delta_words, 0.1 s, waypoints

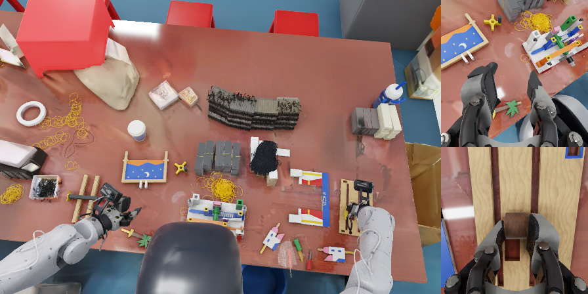R 571 1375 402, 10 87 49, 98 0 -19, 28. L -281 1146 332, 57 55 61, 79 -18 -58, 35. Camera 1396, 1 90 44, 100 -1 0

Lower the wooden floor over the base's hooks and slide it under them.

R right 1 up 36 away 1 tipaway 0 close 28 L right 0 tipaway 0 open 1
